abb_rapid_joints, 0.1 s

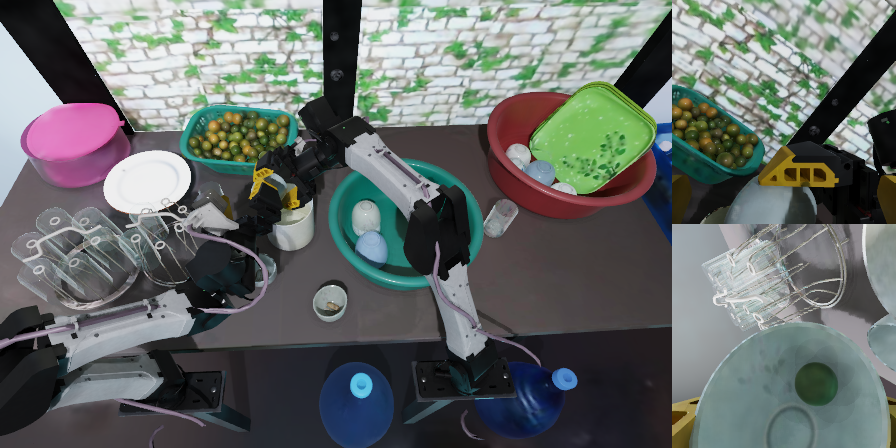R joints 34 128 125 -55 -54 61, 359 93 227, -19 85 -50, -28 -53 -80, 70. L joints -54 68 31 49 -56 -26, 297 132 297, 99 3 12, -4 -82 57, 94. Camera -147 -27 854, 55 -3 -84, -4 -100 0
T_ROB_R: MoveAbsJ [33.8,128.2,125.2,-55.0,-53.6,60.6], vmax, fine, tool0;
T_ROB_R: g_MoveTo 69.5;
T_ROB_L: MoveAbsJ [-54.2,68.1,30.8,48.7,-55.5,-26.0], vmax, fine, tool0;
T_ROB_L: g_MoveTo 94.0;

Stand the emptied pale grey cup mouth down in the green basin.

T_ROB_R: MoveAbsJ [31.0,131.6,127.9,-55.8,-63.3,70.6], vmax, fine, tool0;
T_ROB_R: g_MoveTo 28.6;
T_ROB_L: MoveAbsJ [-53.1,71.4,31.3,51.5,-54.7,-26.5], vmax, fine, tool0;
